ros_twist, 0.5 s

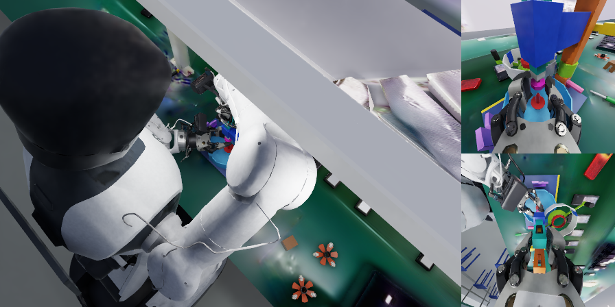R 355 0 277, -1 17 -98, 100 0 -1, 26. L 352 -1 111, 76 -65 -2, -65 -76 1, 27. Camera 54 -318 1131, 24 25 -94, 71 -70 0

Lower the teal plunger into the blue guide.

right_twist: {linear: {x: -0.001, y: 0.000, z: 0.000}, angular: {x: 0.00, y: 0.00, z: 0.00}}
right_gripper: {position: 0.000}
left_twist: {linear: {x: -0.001, y: 0.001, z: 0.020}, angular: {x: 0.02, y: 0.02, z: 0.00}}
left_gripper: {position: 0.000}
